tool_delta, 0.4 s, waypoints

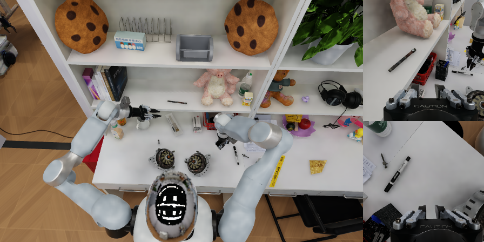R 259 1211 630, 10 99 4, -77 10 -64, 19. L -120 998 736, 82 50 29, 33 1 -94, 30. Camera 1368, 1 82 57, 100 -1 0

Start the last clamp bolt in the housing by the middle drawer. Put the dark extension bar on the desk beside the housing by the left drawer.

R571383579521536465501 L558437545492488504501
